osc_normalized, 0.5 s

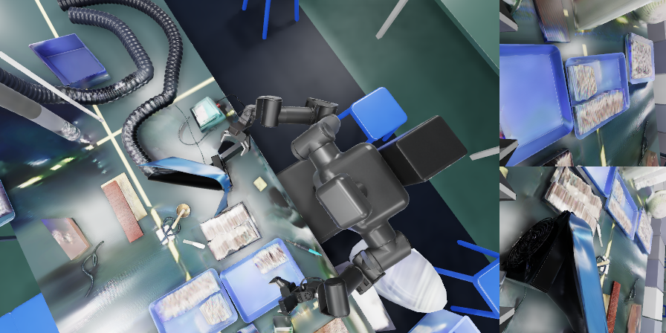R 252 -423 207, 73 34 -60, 40 -92 -3, 107. L 432 218 194, 74 -15 -66, -22 -98 -2, 107. Camera 341 -102 1505, -9 -16 -98, -85 52 0

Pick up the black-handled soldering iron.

[0.000, 0.000, 0.000, 0.000, 0.000, 0.000, -1.00, -0.351, -0.080, -0.125, 0.166, 0.265, -0.250, -0.92]
